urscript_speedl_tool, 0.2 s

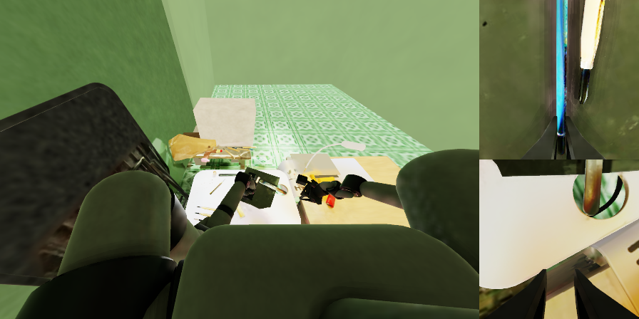R 320 624 337, -38 90 20, 47 0 89, 23. L 38 710 391, 10 97 23, 91 0 -42, 6. Base. Camera 726, 0 72 69, 100 0 0

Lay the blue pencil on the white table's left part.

speedl(in_tool([0.000, 0.000, 0.000, 0.00, 0.00, 0.00]), a=5) # right
rq_move(187) # right
speedl(in_tool([-0.002, 0.004, -0.014, -0.02, -0.02, -0.02]), a=5) # left
rq_move(255) # left
set_base([0.000, 0.000, 0.00])
